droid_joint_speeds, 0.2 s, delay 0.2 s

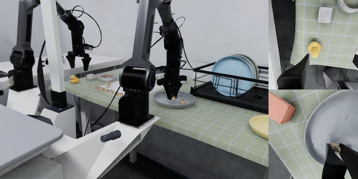R joints 7 110 -55 0 37 -60, 315 -266 37, 0 0 -100, 91 -42 0, 23. L joints 3 104 -61 -1 51 0, 324 301 91, 0 0 -100, -4 -100 0, 99. Camera -567 -676 372, 79 54 -30, 57 -82 0

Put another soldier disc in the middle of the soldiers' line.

[0.43, 0.14, -0.31, -0.04, 0.16, 0.47, 0.84, 0.00, 0.00, 0.00, 0.00, 0.00, 0.00, 0.00]
